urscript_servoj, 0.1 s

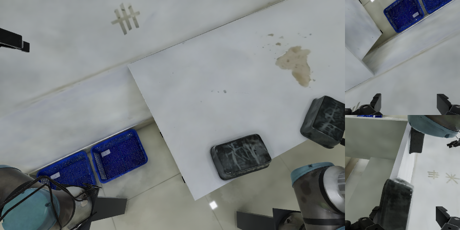R joints 10 -77 125 -60 -54 -92, 314 -516 43, 44 88 -16, -7 21 97, 88. L joints 71 -127 112 -102 -82 -17, 369 455 310, 47 -1 -88, 0 100 -2, 87. Camera 71 14 657, 40 7 -91, 11 -99 -3
servoj([0.1744, -1.3376, 2.1733, -1.0392, -0.9444, -1.6062]) # right
rq_move(0) # right
servoj([1.2462, -2.2203, 1.9602, -1.7842, -1.4352, -0.2904]) # left
rq_move(1) # left

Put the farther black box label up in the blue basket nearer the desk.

servoj([0.1584, -1.1857, 2.1645, -0.9939, -0.9461, -1.5688]) # right
